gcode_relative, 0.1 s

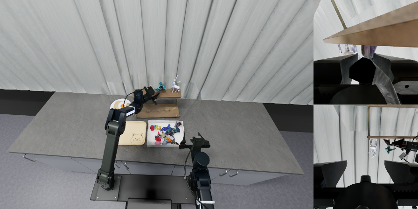R 244 -236 276, 100 3 -6, -3 100 -1, 84. L 603 -28 280, 63 -78 -4, 73 57 37, 28. Camera -107 -34 987, 63 2 -77, 2 -100 0

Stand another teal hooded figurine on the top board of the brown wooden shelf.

T2 G91 G1 X-0.4 Y-0.1 Z-0.2 A0.0 B0.0 C0.0 S31.1
